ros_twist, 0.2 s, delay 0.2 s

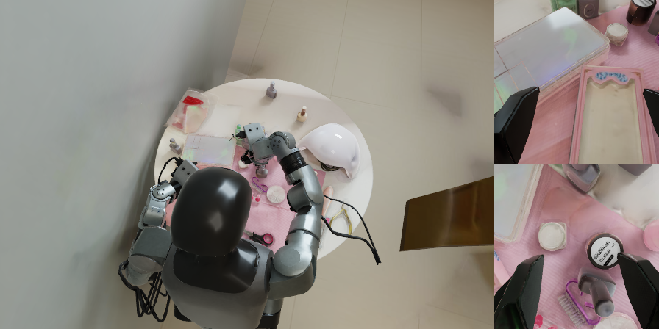R 347 -2 71, 33 20 -92, 44 -90 -4, 55. L 267 138 57, 74 -46 -48, -56 -83 -6, 82. Camera -82 -69 897, 44 9 -90, 21 -98 0

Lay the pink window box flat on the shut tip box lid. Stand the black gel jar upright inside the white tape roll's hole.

right_twist: {linear: {x: 0.018, y: -0.018, z: 0.000}, angular: {x: -0.09, y: 0.08, z: -0.13}}
right_gripper: {position: 0.056}
left_twist: {linear: {x: -0.009, y: -0.021, z: -0.006}, angular: {x: -0.04, y: 0.07, z: -0.09}}
left_gripper: {position: 0.082}
